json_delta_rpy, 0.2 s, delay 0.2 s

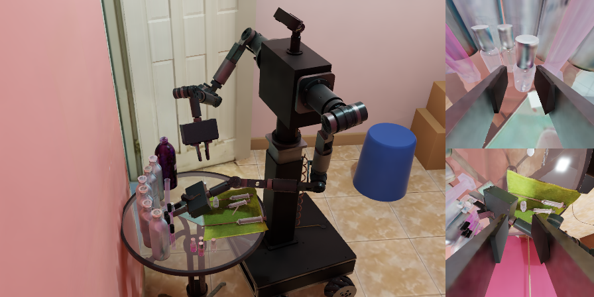R 416 53 198, 0 47 -88, -100 -8 -4, 27. L 579 143 23, 90 -15 -42, -16 -99 1, 32. Camera 864 1539 1303, -28 -78 -56, -94 34 0

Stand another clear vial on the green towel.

{"right": {"grip": 0.32}, "left": {"position": {"x": 0.2, "y": -1.2, "z": -0.2}, "rotation": {"roll": -0.5, "pitch": 0.3, "yaw": 0.9}, "grip": 0.18}}
